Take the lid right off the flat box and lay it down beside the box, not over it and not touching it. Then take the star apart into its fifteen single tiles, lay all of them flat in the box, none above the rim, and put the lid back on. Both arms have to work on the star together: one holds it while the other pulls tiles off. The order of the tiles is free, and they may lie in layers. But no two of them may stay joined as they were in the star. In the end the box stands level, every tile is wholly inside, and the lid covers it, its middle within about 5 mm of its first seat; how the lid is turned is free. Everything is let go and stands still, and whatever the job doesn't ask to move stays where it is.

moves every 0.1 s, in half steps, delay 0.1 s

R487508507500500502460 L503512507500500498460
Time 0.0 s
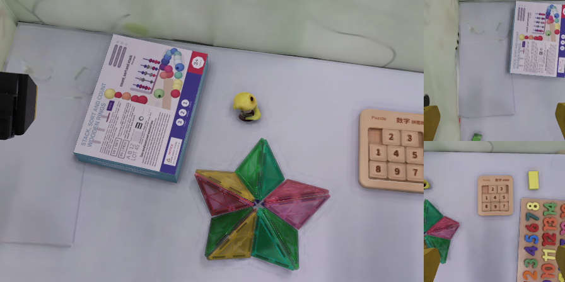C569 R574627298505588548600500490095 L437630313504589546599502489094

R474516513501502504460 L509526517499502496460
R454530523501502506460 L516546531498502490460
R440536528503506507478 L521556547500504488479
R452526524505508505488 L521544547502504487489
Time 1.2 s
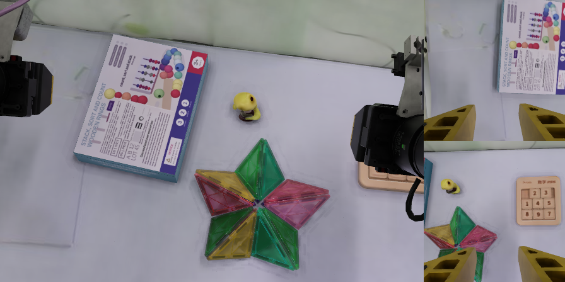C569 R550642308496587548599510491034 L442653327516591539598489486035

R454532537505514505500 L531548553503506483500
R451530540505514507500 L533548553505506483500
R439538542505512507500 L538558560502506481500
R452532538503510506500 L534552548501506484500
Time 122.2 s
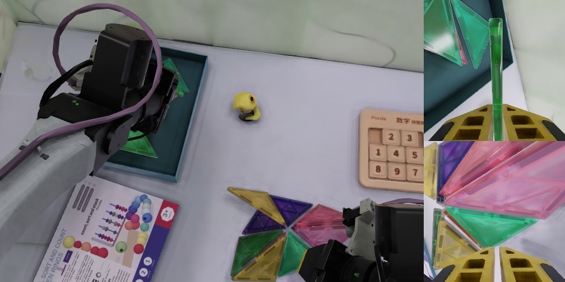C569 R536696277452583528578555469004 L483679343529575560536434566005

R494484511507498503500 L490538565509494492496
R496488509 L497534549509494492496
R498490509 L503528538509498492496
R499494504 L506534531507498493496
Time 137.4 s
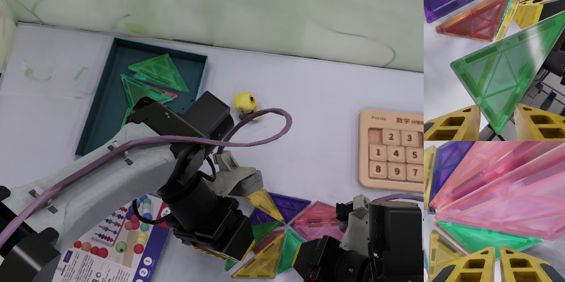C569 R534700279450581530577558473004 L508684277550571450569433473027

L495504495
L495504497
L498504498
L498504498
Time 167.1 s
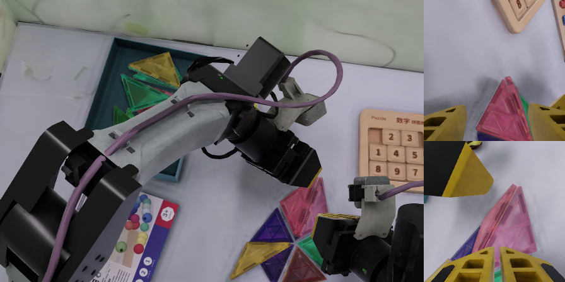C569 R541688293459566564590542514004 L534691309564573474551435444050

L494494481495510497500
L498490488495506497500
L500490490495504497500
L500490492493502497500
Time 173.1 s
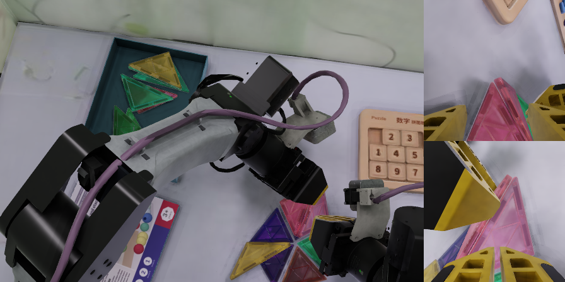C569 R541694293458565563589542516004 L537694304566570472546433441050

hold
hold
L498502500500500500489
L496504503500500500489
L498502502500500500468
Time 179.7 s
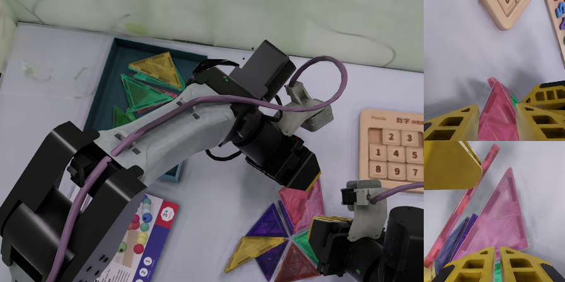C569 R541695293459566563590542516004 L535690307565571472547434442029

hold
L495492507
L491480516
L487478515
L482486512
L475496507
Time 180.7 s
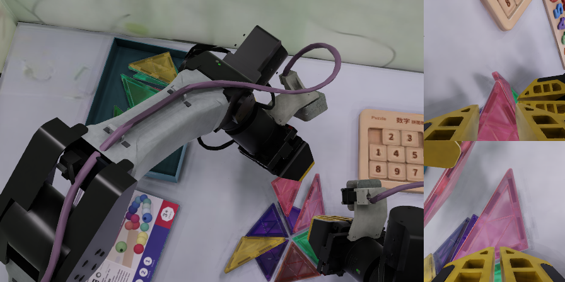C569 R541695293459566563590542516004 L532687310564571472547434441029

L494492501
L496492501
L498490502
L498490502
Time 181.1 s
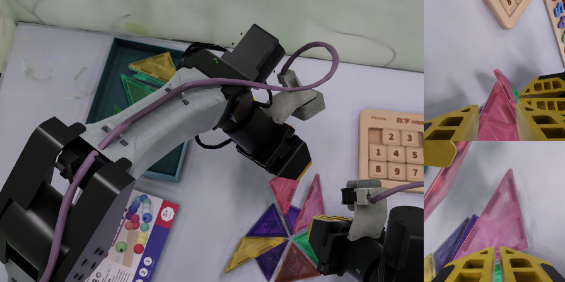C569 R541695293459566563590542516004 L531687310564571471547434441029

L498492502
L498494502
L498496500
L500496500
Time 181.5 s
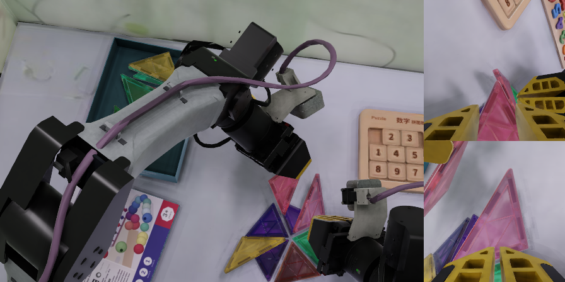C569 R541695293459566563590542516004 L531686311565571471547433442029

L500496500
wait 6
R506482501 L485498505501492504490
R511466502 L467500510500484510490
R509454496 L443504519496472519490
R506456487 L424516527493462528490
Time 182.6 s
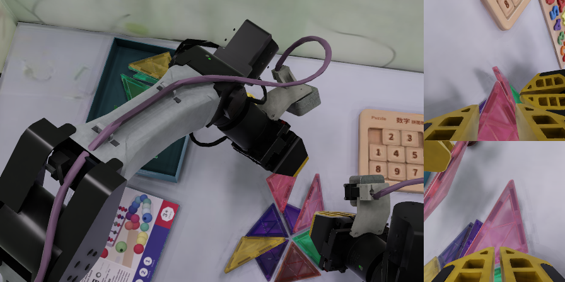C569 R542689295459564565590541516004 L528684312566571474549434444029

R500474469478514512500 L410524532491456536490
R499488462461532522500 L404530529490452541490
R499512453447550533500 L401530527490450543490
R502530449438562537500 L399530526488450543490
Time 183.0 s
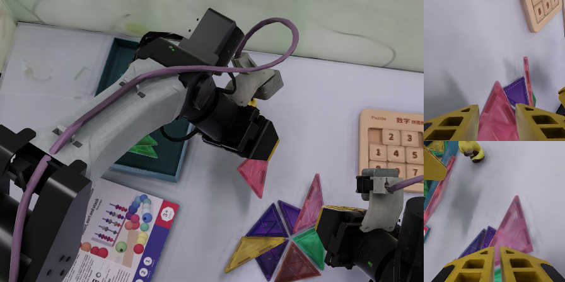C569 R541683293460566564587549504004 L516684317560579485568440458029

R508548447432570540500 L399528528488450543490
R511550451432574540500 L397530528488450543490
R511546463438574537500 L395530525486450543490
R509544472441570534500 L394528521486450543490
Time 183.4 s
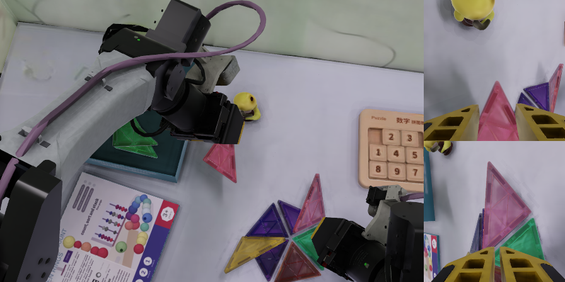C569 R541689287465576555571560462004 L502685323549587495584451478029

R508534480458550523500 L394526521486448545490
R508520486474532513500 L394524523488448545490
R508510488487518505500 L395520525490450545490
R507504493494510501500 L396516529492450542490
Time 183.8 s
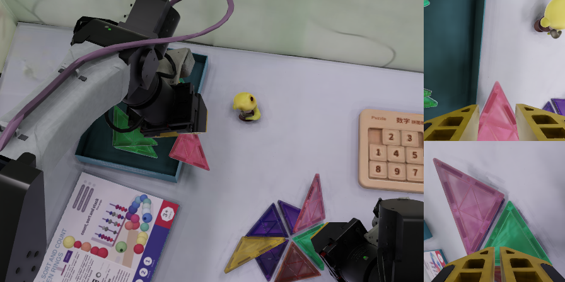C569 R541693285466581547556558440004 L490687326536593498593464498029

R507504493496506499500 L396516530492450542490
R505504493 L396520529490448545490
R505504493 L397528526488450545490
R503504495 L396540522486450543490
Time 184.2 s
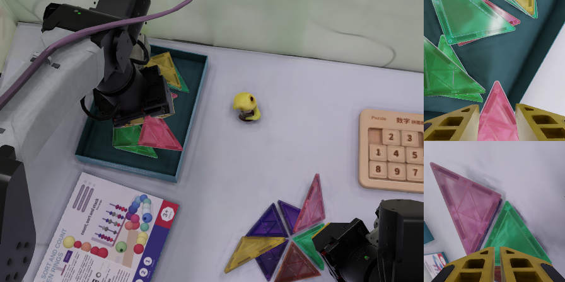C569 R542693285467582547553557438004 L474685333520598505595480523029

R501502496 L413554513483456540490
L428560506483462538490
L453562499485474529490
L467560496490484522490
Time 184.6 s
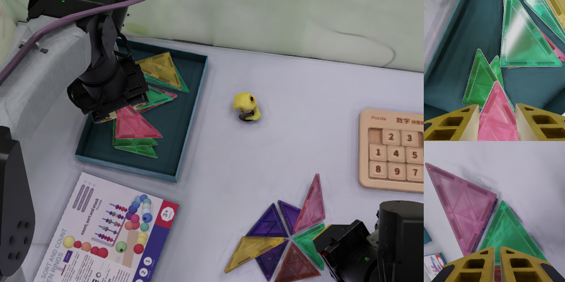C569 R542694284468582547553556437004 L465690335507600502591492540029

L472558493493488518490
L473560489493492516490
L475556487492492514490
L475548489492494514490
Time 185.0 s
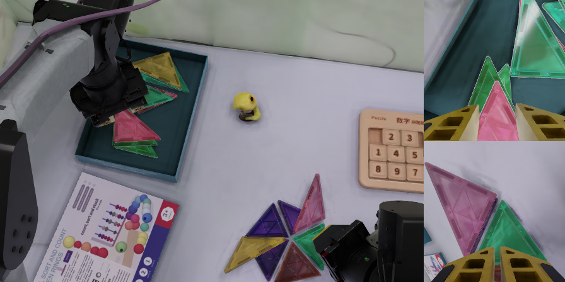C569 R542694284468582547553556437004 L464693335506600502591494542029

L478542490492494514490
L478538490492494514490
L479536488492494514490
L479536488491494514490
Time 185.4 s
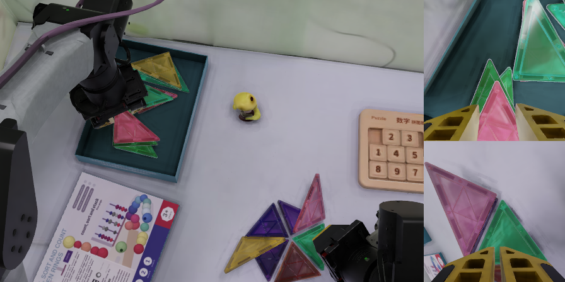C569 R542694284468582547553556437004 L464694335506600503590493542029

L479536488491494514490
L479534488491494514490
L481532487492496512490
L488522490493496507490
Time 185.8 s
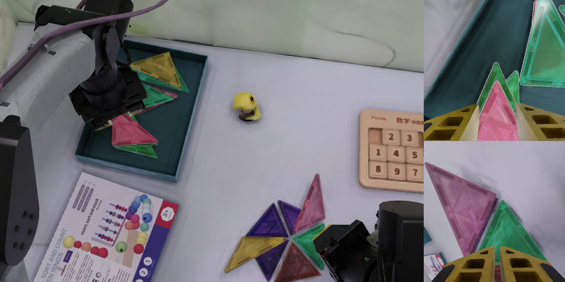C569 R542694284468582547553556437004 L463696334502600501590497543029

L493510495
hold
hold
hold
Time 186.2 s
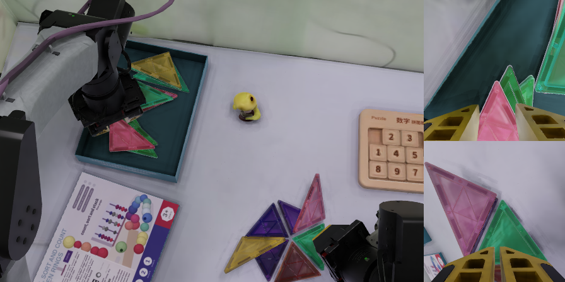C569 R542694284468582547553556437004 L462698333499600499589501545029

hold
hold
L502498502500500500514
L502498502500500500511
L502498502500500500508
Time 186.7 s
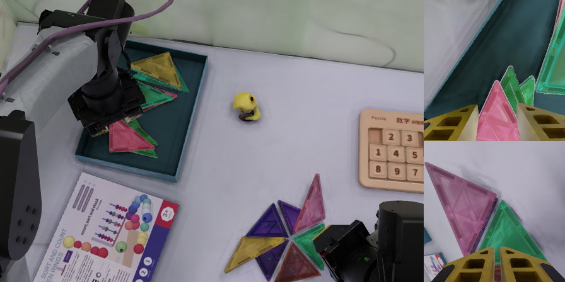C569 R542694284468582547553556437004 L461698333499600499589501545035

L503498504
L503498504
L503498504
R500510500502502500500 L500488502
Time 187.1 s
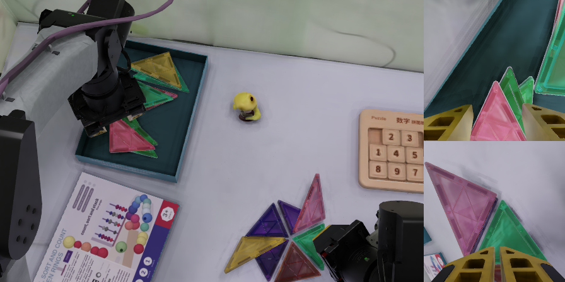C569 R542694284468582547553556437004 L462698334499600499589501545039

R500520500504504499500 L500476502
R500528500 L502460500
R501536496 L499448496
R502532498 L510448488497506494491
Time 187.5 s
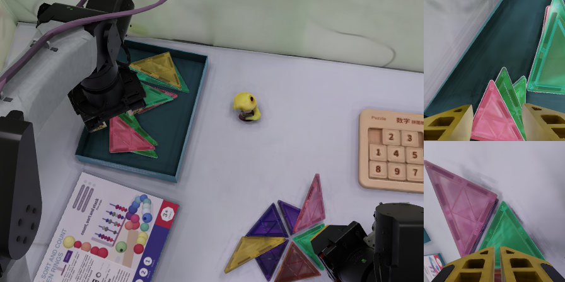C569 R541695284468581548554558439004 L462695335500600500589500545039

R502528500 L519450482496512491491
R504522497 L545452471495520483495
R504516497 L570450462493528475500
R503514495 L589450456492534469500
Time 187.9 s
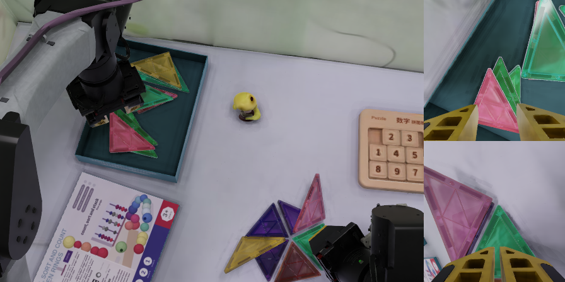C569 R541697285468581549554558439004 L464691334503600496591499542031

R503516493494504499500 L601450454493538465500
R504516491494504499500 L584456461496532468500
R504516491494504501500 L582460462496532468500
R503512493 L586460461496532468500
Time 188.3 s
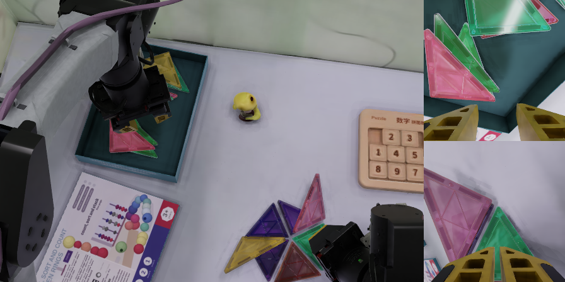C569 R541698285468581549554558439004 L476689329514599491595490529031

R503510493 L579462466496528470500
R502504498 L585466463494530469500
R502502500 L588472460492532467500
L576478463492530471500
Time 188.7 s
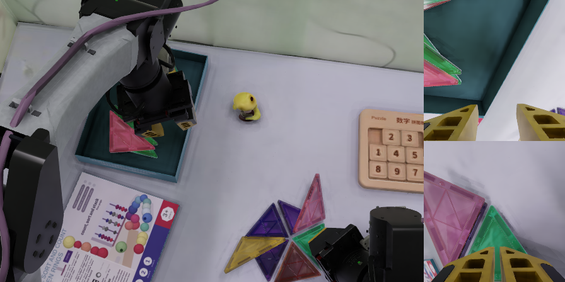C569 R541699284469582548553557438004 L487686326524596487596479518031

L584488459490532469500
L587496455488534468500
L576498461488528472500
L581496458488530470500
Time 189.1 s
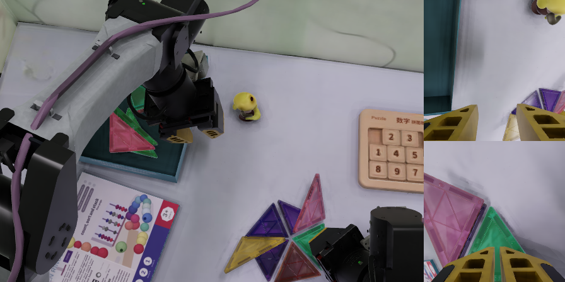C569 R542699284469582548553557437004 L498685322533592480595468505031

L588494458488532468500
L579492464490528469500
L583496457488530468500
L585498453487532466500
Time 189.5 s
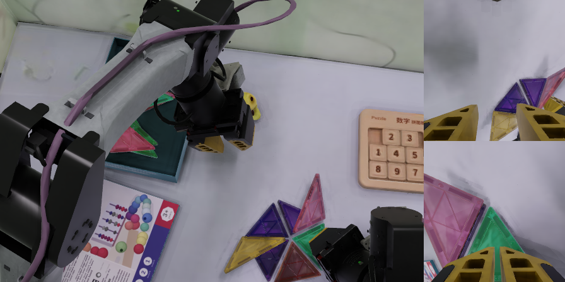C569 R542699284469582548553557437004 L510686317540587470590456494031

L576496461490528469500
L579500456488530468500
L577498458490530467500
L574498461490528467500
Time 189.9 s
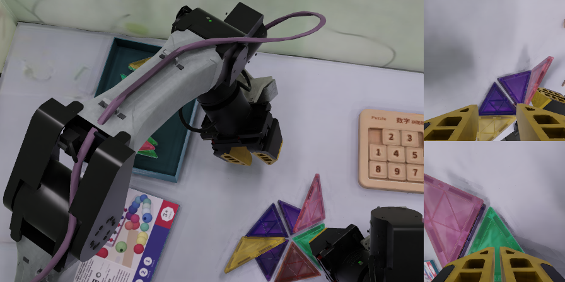C569 R542699284469582548553557437004 L520688313544581462584448486031

L565500459488526472500
L554500463489522474500
L546498466491520475500
L539496468492518479500
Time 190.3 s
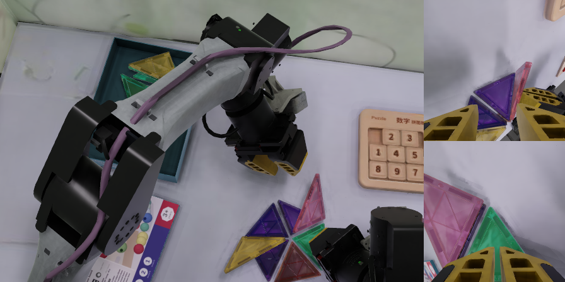C569 R542699284469582548553557437004 L529691309548575454576439478031

L533494471492514481500
L530494474493512483500
L526496475493512483500
L526498475493512483500
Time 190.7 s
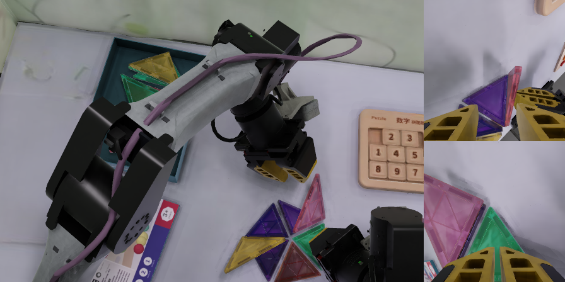C569 R542699284469582548553557437004 L532691308548573451573436476031

L526500475493512483500
L526498477493512485500
L523494481495508485500
L517490482495506487500
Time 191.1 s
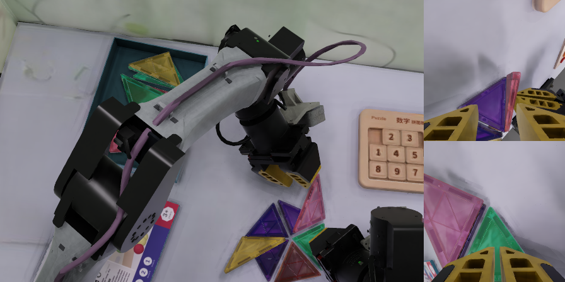C569 R542699284469582548553557437004 L534693306548571449570433474031

L513488483494506489500
L511488484494506489500
L511490484494506491500
L509492484495504493500
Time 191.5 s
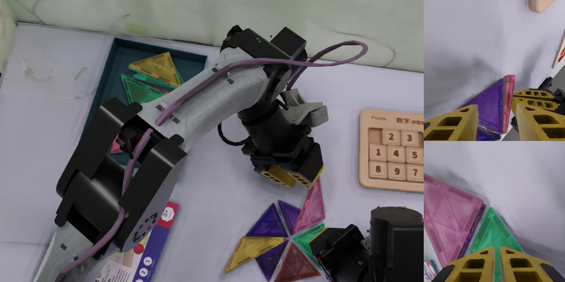C569 R542699284469582548553557437004 L535692306550569448568431474031

L506494489495502495500
L503498493
hold
hold
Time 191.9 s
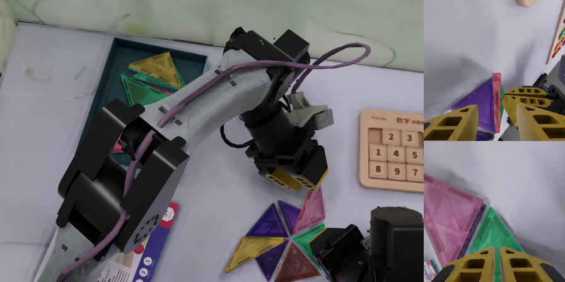C569 R542699284469582548553557437004 L536691304551567446565429474031

L496502501
L496504501
L496504501
L498504500
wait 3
L500502490504498497500
L502502479505496495500
L506500480505496495500
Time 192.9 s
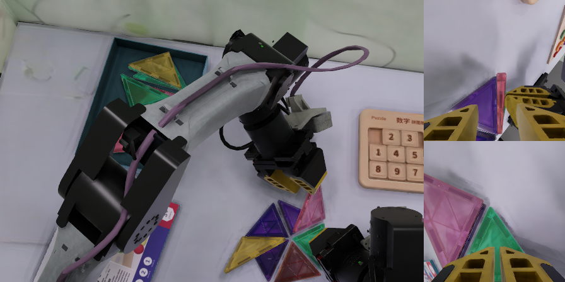C569 R542699284469582548553557437004 L535694303550566445566429476031

L523478493512496489500
L529470504514498489500
L527472505512498489500
L523474504511498492500
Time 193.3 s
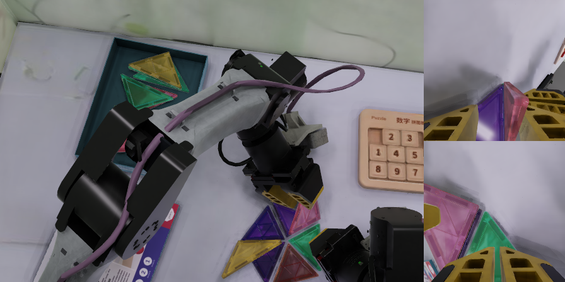C569 R542699284469582548553557437004 L535698299551566444567429477031

L521476502511498492500
L518478500509498492491
L519478504509498492491
L517476505509498492495
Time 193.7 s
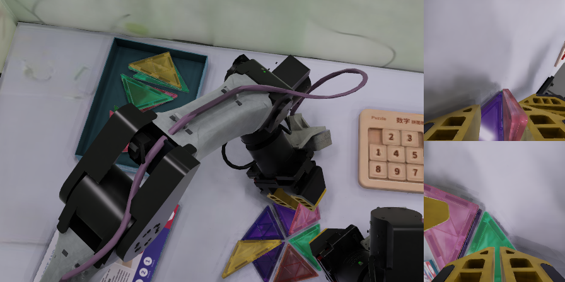C569 R542699284469582548553557437004 L537699299551566445566429476024

L514472508509498494500
L511472506507498495500
L511472506507498495500
L511472506507500495500
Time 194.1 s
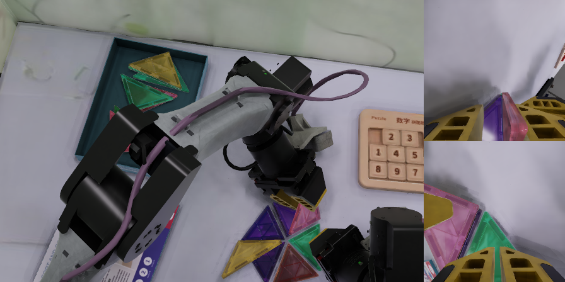C569 R542699284469582548553557437004 L537699299552566446566429476022

L509472506507500495500
L509472504507500495500
L509474504507500495500
L507480505505500495500
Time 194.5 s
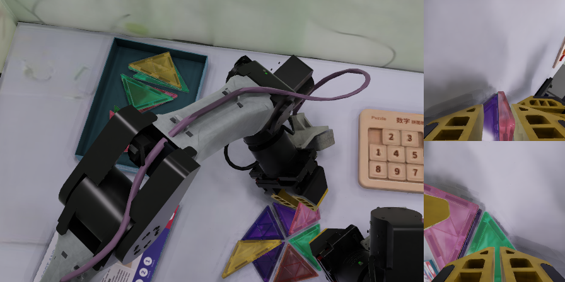C569 R542699284469582548553557437004 L538697299553566447565428475022

L503492504
hold
L498504502
L498504502
L498504502
L500504502
L500504502
L500504502
L500504502
L500504500
L500506498
L500506500
L498506498
L498506498
L500506498
L500506498
L494504501
L489504504500496500500
L487504507
L487504505
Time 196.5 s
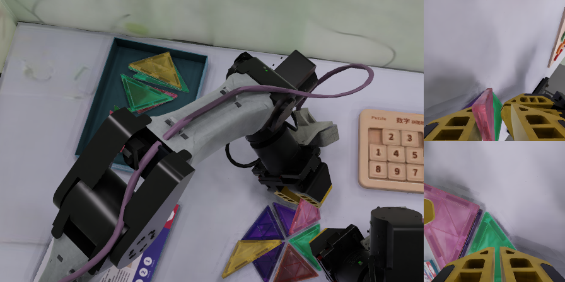C569 R542699284469582548553557437004 L539695299554566448564428474022

L489498506
L491496504
L492496502
L494496501
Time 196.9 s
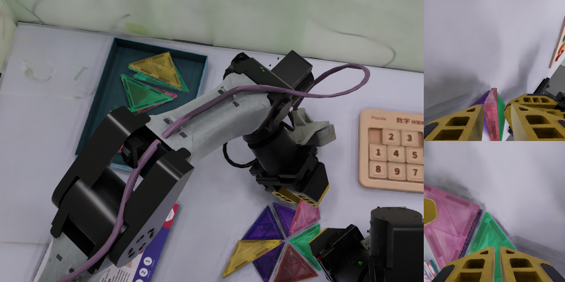C569 R542699284469582548553557437004 L538696299554566448564428475022

L494494501
L496492503
L498492502
L502490502
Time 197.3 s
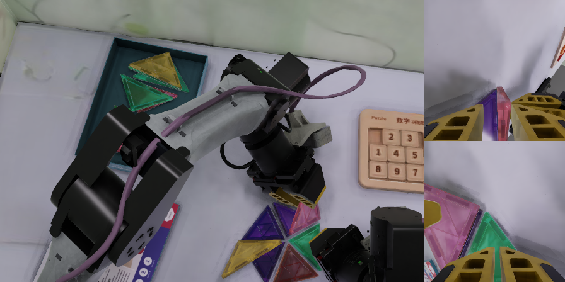C569 R542699284469582548553557437004 L537697299554566448565428476022

L502488502
L502490502
L502492500
hold
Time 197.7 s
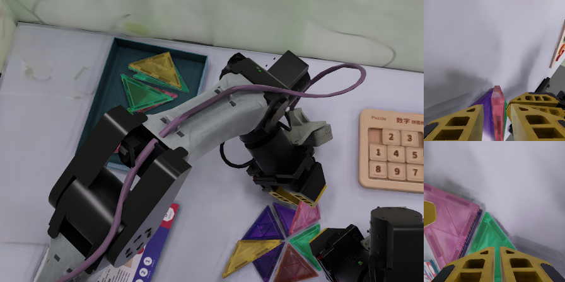C569 R542699284469582548553557437004 L537696300554566448565428475022

hold
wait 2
R493500497 L500502500498500500495
R489498494 L500504500498500500495
R491498496 L500502500500500500481
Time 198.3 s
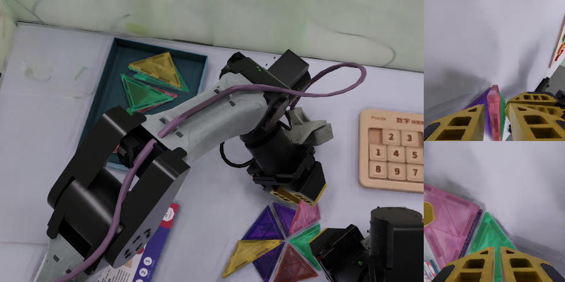C569 R541699284468582548553557438004 L537696300555566448564428475017

R495498497 L500502500500500500483
hold
R502502498
R502502498
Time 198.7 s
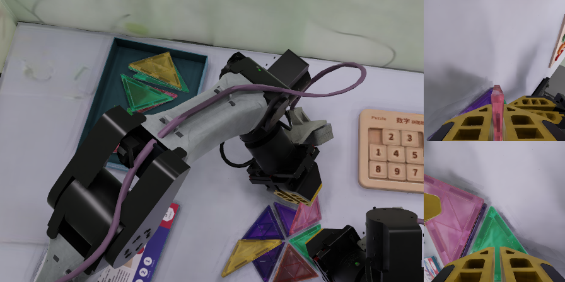C569 R540699284468581548553558438004 L537696300555566448564428475005

R502502498
R502506498 L503500495
R498508498 L506500491
R498508498 L508498490
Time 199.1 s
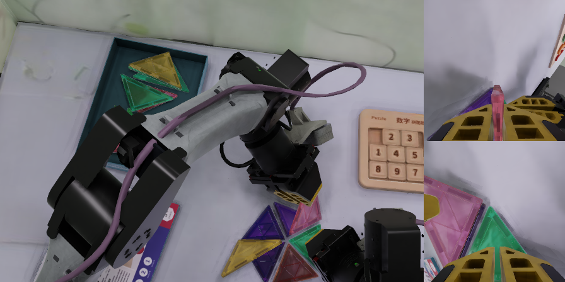C569 R540699284468582548553557437004 L537696300555566448564428475005

R498506498 L507498493
R498506498 L505498495
R497506496 L505498495
R497506496 L505498495
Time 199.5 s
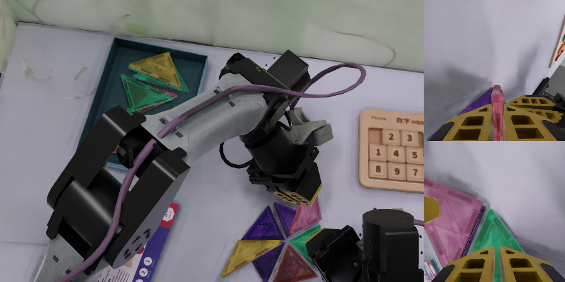C569 R540699284470581549553558437004 L537696300555566449564428475005

R497506496 L505498495
R497504496 L505498495
R497502496 L505498495
R497502496 L505498495
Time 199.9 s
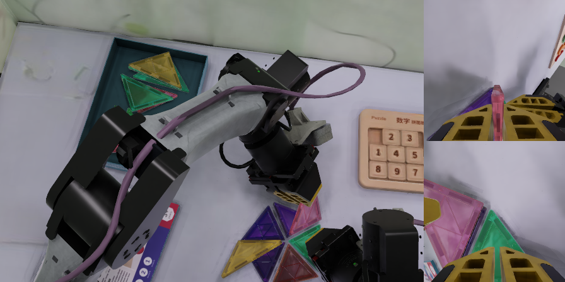C569 R540699284470581550553558438004 L537696300555566449564428476005

R497502496 L506498497
R497502496 L506498497
R497502496 L506498497
R497502496 L506498497
R497502496 L504498497
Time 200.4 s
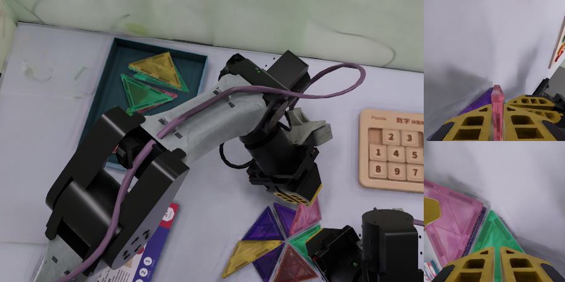C569 R540699284470581550553558438004 L537696299555566449565428476005

R497502496 L504498497
R497502496 L504498497
R497502496 L509490496
R497502496 L513482495
R497502496 L514482497
R497502496 L512484498
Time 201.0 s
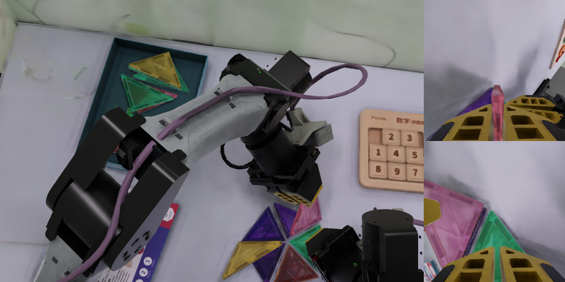C569 R541699284470581550553558438004 L537695299554568449566429475005

R497502496 L512484498
R497502496 L510484498
R495500497 L510484498
R497500496 L510484498
R497502496 L510484498
R497502496 L510484498
R497502496 L514480497
R497500496 L516474499
R495500497 L516474497
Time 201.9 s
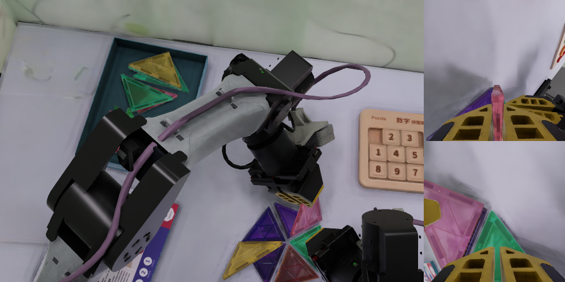C569 R541699284470581550553558438004 L537695299553568450566430475005

R497502496 L516476497497500494497
R495502497 L514478497495500493497
R495502497 L514478497495500493497
R495500497 L514478497495500493497
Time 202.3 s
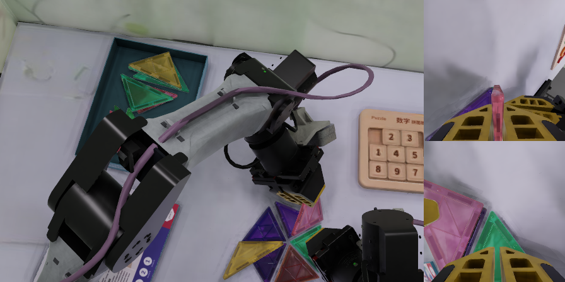C569 R541699284470581550553558437004 L538695299553569450567430474005

R495500497 L512480498495500493497
R495500497 L510484498495500493497
L495498505
L488502511
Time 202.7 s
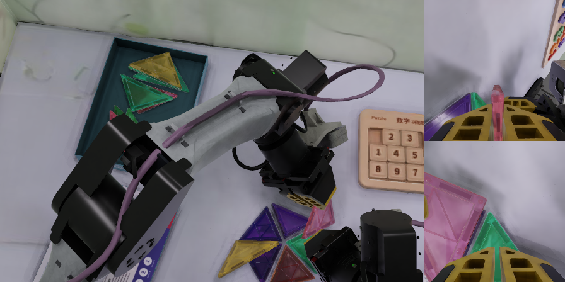C569 R540700284469582549553557438004 L541692297554566448564428474005

L489502508
L491502508
L493504505
L493506505
